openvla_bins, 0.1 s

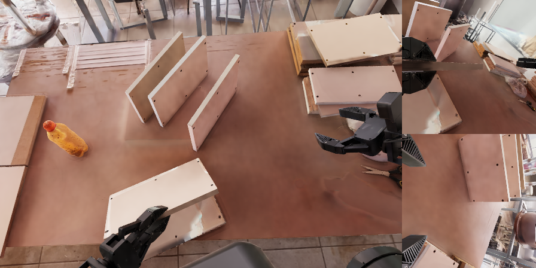R 346 -31 745, -50 -27 82, 74 -62 25, 103. L -97 200 663, 58 -49 65, 31 87 38, 15. Camera 871, -6 -42 -90

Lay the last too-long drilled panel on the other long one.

128 128 128 128 128 128 255 131 138 135 140 124 129 0
